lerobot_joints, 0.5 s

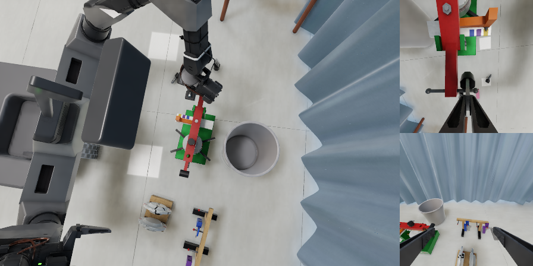R joints -1 2 0 -3 1 0, 153 -333 520, 83 1 -55, 2 -100 0, 94. L joints -30 109 -64 20 31 67, 305 225 320, 3 27 -96, -100 8 -1, 6. Camera 365 -89 1080, -2 16 -99, 99 15 0
{"right_j1.pos": -1.1, "right_j2.pos": 2.1, "right_j3.pos": -0.1, "right_j4.pos": -3.5, "right_j5.pos": 1.2, "right_j6.pos": -0.4, "right_grip.pos": 100, "left_j1.pos": -29.6, "left_j2.pos": 108.6, "left_j3.pos": -64.3, "left_j4.pos": 20.4, "left_j5.pos": 31.4, "left_j6.pos": 67.1, "left_grip.pos": 6}

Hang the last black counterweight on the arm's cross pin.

{"right_j1.pos": -1.3, "right_j2.pos": 22.7, "right_j3.pos": -8.3, "right_j4.pos": -4.3, "right_j5.pos": 1.4, "right_j6.pos": -0.5, "right_grip.pos": 100, "left_j1.pos": -31.6, "left_j2.pos": 106.2, "left_j3.pos": -67.6, "left_j4.pos": 27.9, "left_j5.pos": 32.1, "left_j6.pos": 63.9, "left_grip.pos": 21}
